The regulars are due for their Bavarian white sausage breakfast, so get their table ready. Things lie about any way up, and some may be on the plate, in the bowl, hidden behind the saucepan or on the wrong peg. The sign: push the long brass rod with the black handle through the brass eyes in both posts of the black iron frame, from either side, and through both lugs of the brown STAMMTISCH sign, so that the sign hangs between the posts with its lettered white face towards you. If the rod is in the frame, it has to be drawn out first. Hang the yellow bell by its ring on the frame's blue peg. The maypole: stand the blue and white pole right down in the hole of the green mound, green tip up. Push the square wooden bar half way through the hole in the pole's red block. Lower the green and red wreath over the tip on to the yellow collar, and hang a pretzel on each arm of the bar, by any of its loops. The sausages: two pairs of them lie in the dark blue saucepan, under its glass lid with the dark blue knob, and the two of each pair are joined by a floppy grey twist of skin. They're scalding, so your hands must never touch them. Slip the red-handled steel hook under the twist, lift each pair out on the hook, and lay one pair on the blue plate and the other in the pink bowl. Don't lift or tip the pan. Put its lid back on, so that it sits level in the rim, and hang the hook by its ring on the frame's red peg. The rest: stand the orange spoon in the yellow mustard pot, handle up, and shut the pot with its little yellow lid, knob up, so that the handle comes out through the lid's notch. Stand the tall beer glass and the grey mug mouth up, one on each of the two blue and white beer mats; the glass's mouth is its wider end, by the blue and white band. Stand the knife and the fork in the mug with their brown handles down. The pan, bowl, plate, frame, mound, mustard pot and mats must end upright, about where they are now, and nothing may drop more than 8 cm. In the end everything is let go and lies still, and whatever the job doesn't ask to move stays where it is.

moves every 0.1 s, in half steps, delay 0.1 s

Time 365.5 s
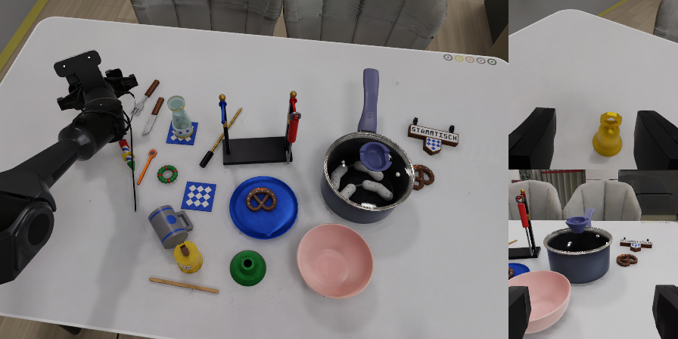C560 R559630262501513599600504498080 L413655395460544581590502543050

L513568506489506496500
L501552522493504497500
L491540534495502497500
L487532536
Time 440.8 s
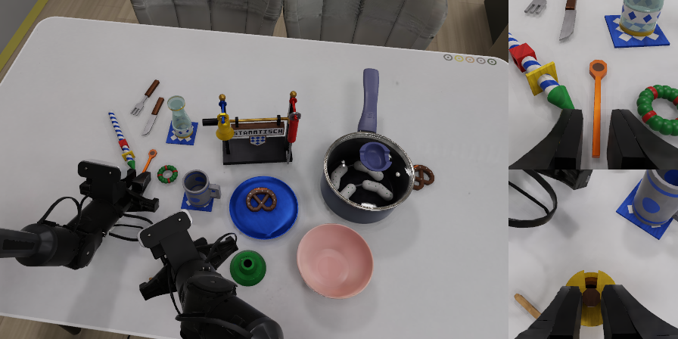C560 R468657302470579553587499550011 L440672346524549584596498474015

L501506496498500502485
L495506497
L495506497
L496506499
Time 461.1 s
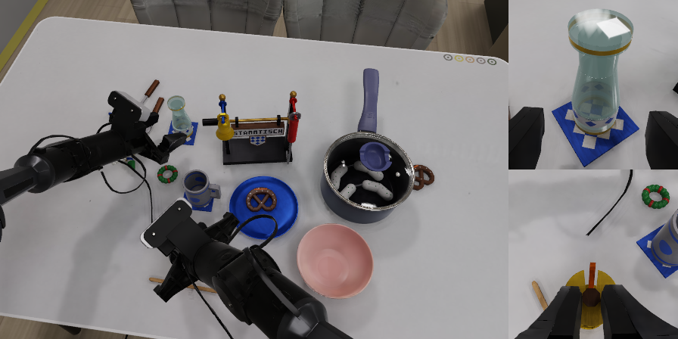C560 R468649302450575543564499577011 L454662369557551565575500434065

R503514495
R503510495
R503504495
R505500495
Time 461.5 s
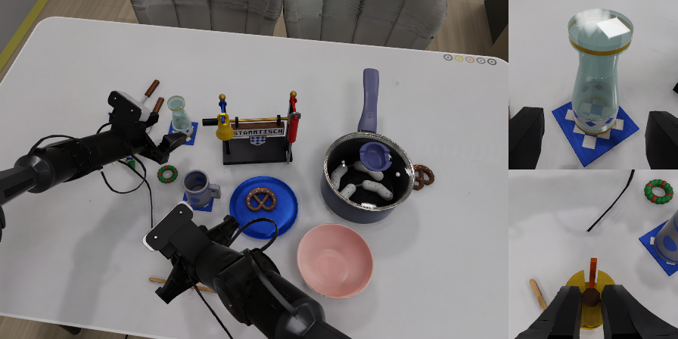C560 R468652302450575543564499577011 L454662369557551565575500434065

R505498495
R505498495
R503498495
R503498495
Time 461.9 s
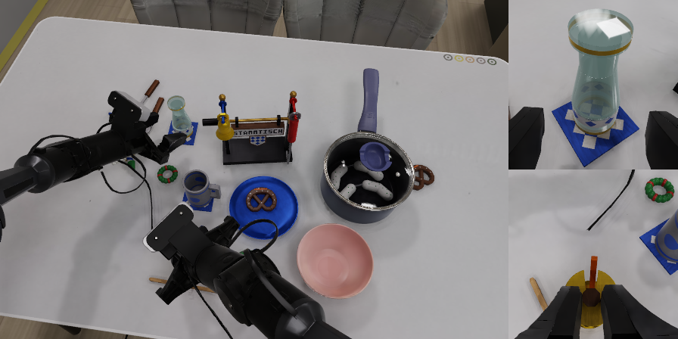C560 R468652301450575543564499577011 L454662369557551565575500434065

R502496498
R502494500
R500492500
R500494500
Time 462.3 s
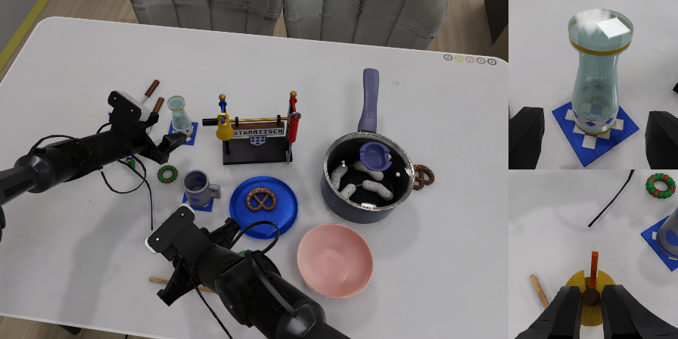C560 R468652301450576542564500576011 L454662369557551565575500434065

hold
hold
hold
R500502500500504500490
R500506502500506500490
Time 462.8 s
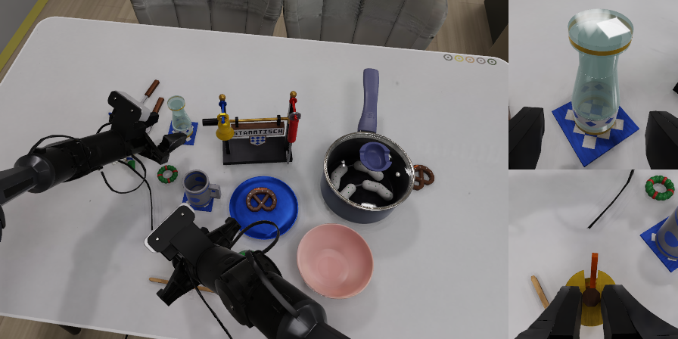C560 R468652301450575542565500576011 L454662369557551565575500434065

R500510502500512502490
R498514500501514504490
R498516500501512504490
R498514500501510504490
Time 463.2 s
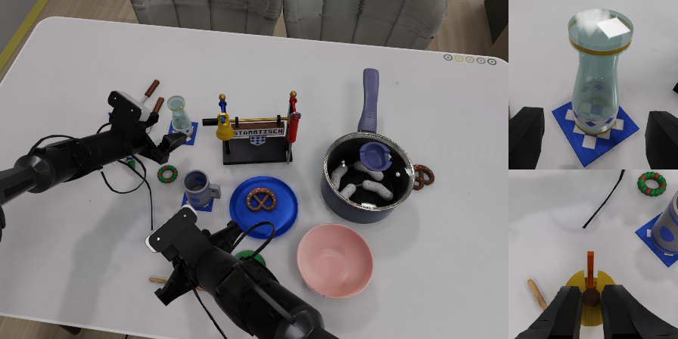C560 R469653301452575546570501571011 L454662369557551565575500434065

R498512502
R498512500
R498512500
R500514500
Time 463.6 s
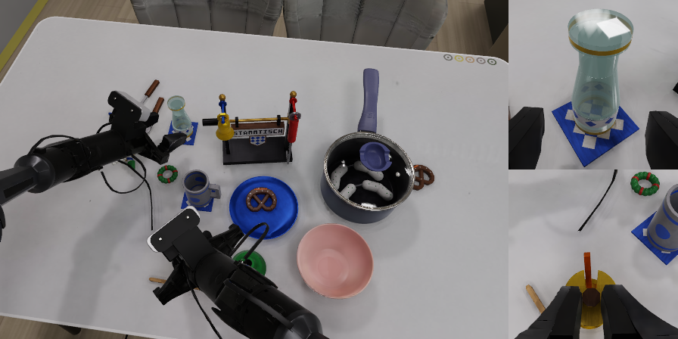C560 R469653302452573549573502568011 L454662369557551565575500434065

R500514500
R500512500
R500508500500502498490
R500504500
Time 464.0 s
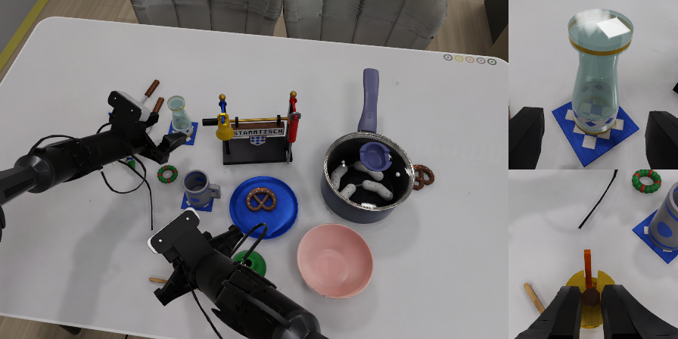C560 R469654302453574549573501569011 L454662369557551565575500434065

R500502500
R502502500
hold
hold
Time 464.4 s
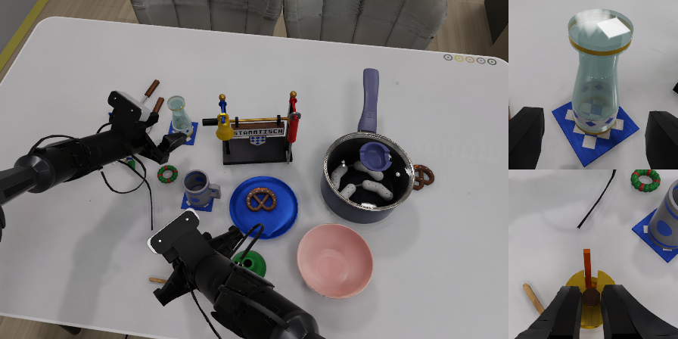C560 R469655302453574549573501568011 L454662369557551565575500434065

hold
hold
R498498498
R497494496
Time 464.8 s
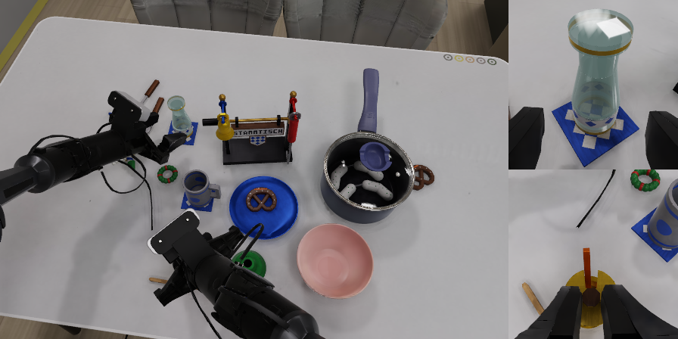C560 R469655302454574549573501568011 L454662369557551565575500434065

R498496498
R500500500
R502504500
R500504500
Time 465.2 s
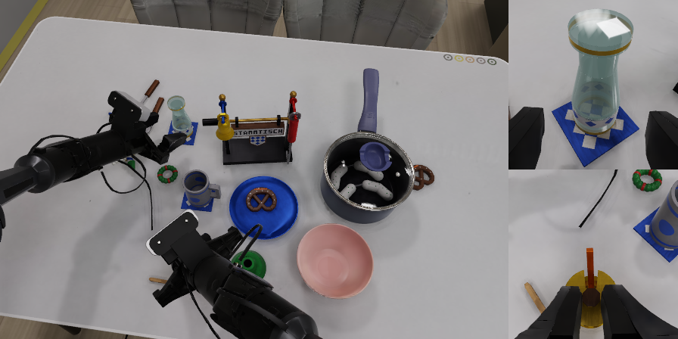C560 R469655301453574549573501568011 L454662369557551565575500434065

hold
hold
hold
hold
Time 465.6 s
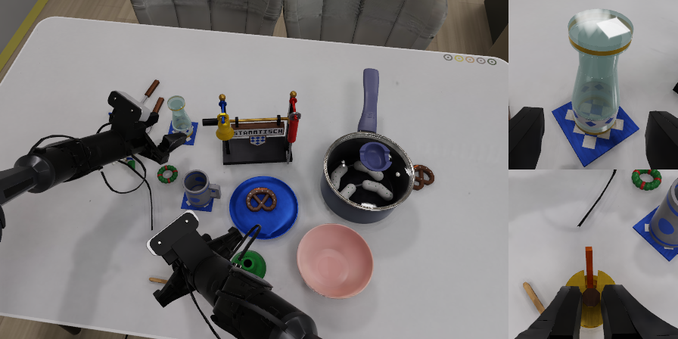C560 R469655301454574549573501568011 L454662369557551565575500434065

R500504500
R500508500500498502490
R500510500
R500510500
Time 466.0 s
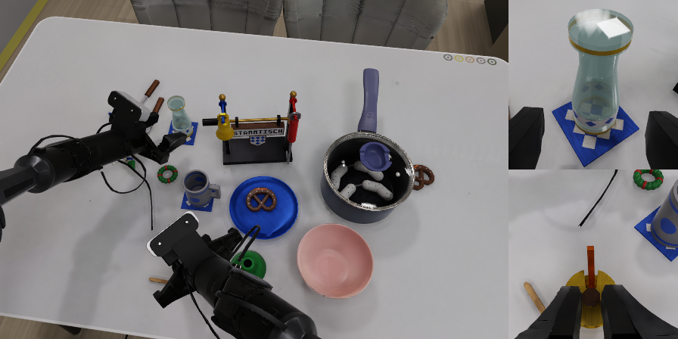C560 R468656301453573549573501568011 L454662369557551565575500434065

R500506500
R502506500
R504506499
R504506499
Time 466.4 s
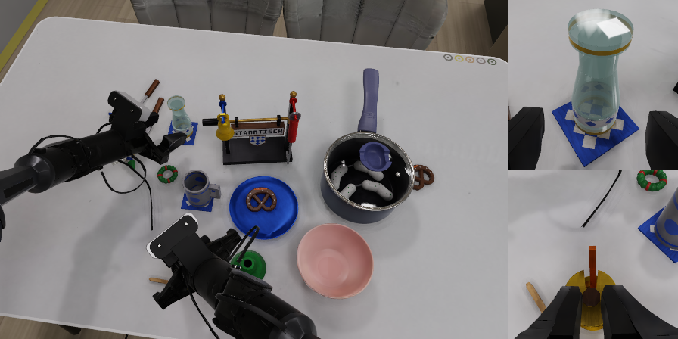C560 R468656301452573549572501569011 L454662369557551565575500434065

R504506499
R504506499
R504504499
R504504499
R502504500
R502504500
R502504500
R502504500
R502504500
R502504500
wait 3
R502498500
R502492500
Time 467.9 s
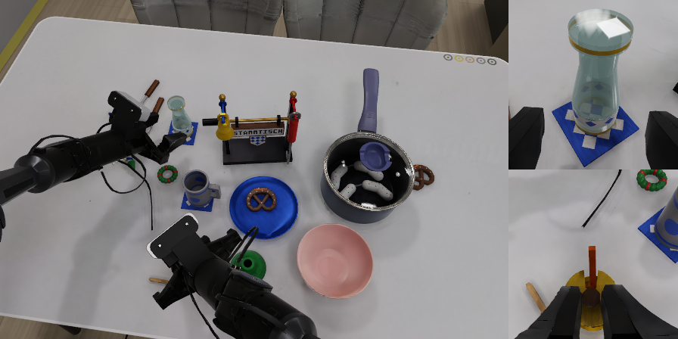C560 R468656301452573549572502569011 L454662369557551565575500434065

R504492499
R506492499
R506492501
R504490501
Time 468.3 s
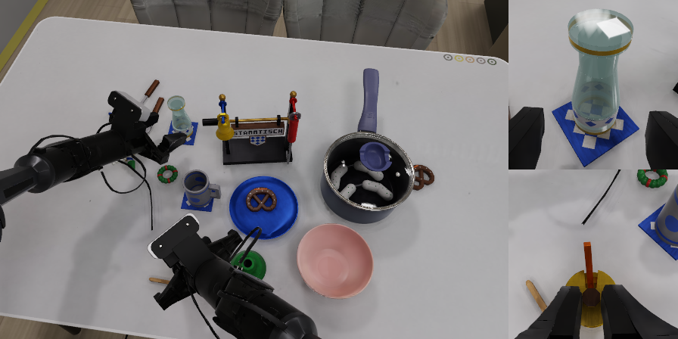C560 R468657300452573548572502569011 L454662369557551565575500434065

R502488502
R502488502
R503488504
R503490504
